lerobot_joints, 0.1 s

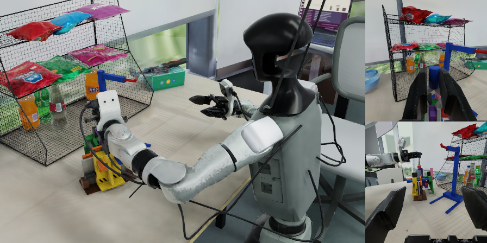R joints -12 -26 -10 1 39 -2 63, 298 -124 152, 55 80 24, 83 -56 -1, 81. L joints -51 64 -35 13 -73 -7 -10, 434 160 239, 88 -46 12, -47 -88 1, 14. Camera -261 819 710, 48 -73 -49, -84 -55 0
{"right_j1.pos": -11.9, "right_j2.pos": -26.0, "right_j3.pos": -10.4, "right_j4.pos": 1.4, "right_j5.pos": 39.2, "right_j6.pos": -2.1, "right_j7.pos": 62.6, "right_grip.pos": 99, "left_j1.pos": -50.5, "left_j2.pos": 63.8, "left_j3.pos": -35.4, "left_j4.pos": 12.9, "left_j5.pos": -72.6, "left_j6.pos": -7.4, "left_j7.pos": -10.4, "left_grip.pos": 17}

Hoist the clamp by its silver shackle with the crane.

{"right_j1.pos": -11.9, "right_j2.pos": -26.0, "right_j3.pos": -10.4, "right_j4.pos": 1.4, "right_j5.pos": 39.2, "right_j6.pos": -2.1, "right_j7.pos": 62.6, "right_grip.pos": 100, "left_j1.pos": -52.3, "left_j2.pos": 66.0, "left_j3.pos": -32.8, "left_j4.pos": 10.0, "left_j5.pos": -74.8, "left_j6.pos": -6.2, "left_j7.pos": -9.3, "left_grip.pos": 0}
